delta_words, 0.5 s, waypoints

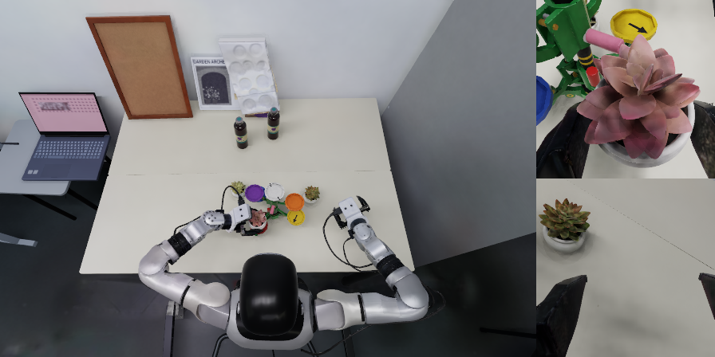R 275 888 340, -10 54 83, 86 -38 35, 82. L -30 890 279, 85 49 16, 19 -1 -98, 61. Camera 1030, 0 90 44, 100 -1 0

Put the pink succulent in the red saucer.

R right 1 open 1 L right 2 down 6 tipaway 0 close 40
